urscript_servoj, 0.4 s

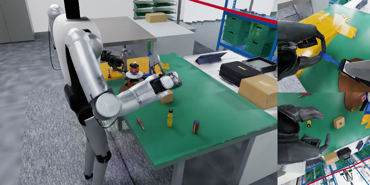R joints -8 -43 2 -99 -1 31 1, 399 -320 245, 13 71 -70, 98 -1 17, 50, tips 80 126 74, 41 142 147, 26 99 68, 2 107 72, -20 113 68. L joints -3 24 -22 -95 -19 -7 22, 373 225 80, 16 -58 -80, -99 -12 -12, 11, tips 45 -127 77, 7 -122 142, -8 -97 68, -29 -99 69, -49 -97 67. Camera -161 -1176 768, 38 77 -51, 90 -44 0
servoj([-0.1449, -0.7526, 0.0344, -1.7229, -0.0199, 0.5490, 0.0100]) # right
rq_move(132) # right
set_thumb([0.080, 0.126, 0.074]) # right
set_index([0.041, 0.142, 0.147]) # right
set_middle([0.026, 0.099, 0.068]) # right
set_ring([0.002, 0.107, 0.072]) # right
set_little([-0.020, 0.113, 0.068]) # right
servoj([-0.0461, 0.4194, -0.3827, -1.6507, -0.3254, -0.1303, 0.3909]) # left
rq_move(226) # left
set_thumb([0.045, -0.127, 0.077]) # left
set_index([0.007, -0.122, 0.142]) # left
set_middle([-0.008, -0.097, 0.068]) # left
set_ring([-0.029, -0.099, 0.069]) # left
set_little([-0.049, -0.097, 0.067]) # left

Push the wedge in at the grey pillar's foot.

rq_move(124) # right
set_thumb([0.079, 0.127, 0.073]) # right
set_ring([0.002, 0.107, 0.071]) # right
servoj([-0.0494, 0.4053, -0.3908, -1.6502, -0.3352, -0.1222, 0.3939]) # left
rq_move(255) # left
set_thumb([0.045, -0.127, 0.078]) # left
